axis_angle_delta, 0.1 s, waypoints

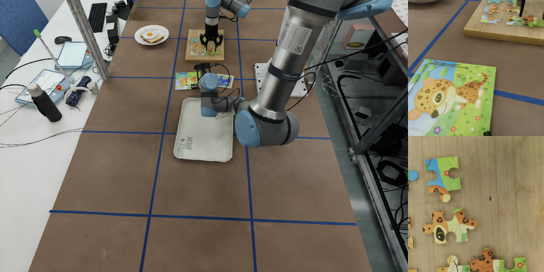R 379 -230 42, 0 0 -100, -100 4 0, 52. L 432 75 19, 18 -68 -72, -97 -25 -1, 0. Camera 375 1115 984, 3 -59 -81, -100 -3 -1

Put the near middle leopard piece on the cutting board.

right position: 0.0 -0.2 -0.3; rotation: -0.10 0.14 0.99 0.8; gripper: 5.2
left position: -0.1 0.2 -0.2; rotation: 0.96 0.26 0.07 0.3
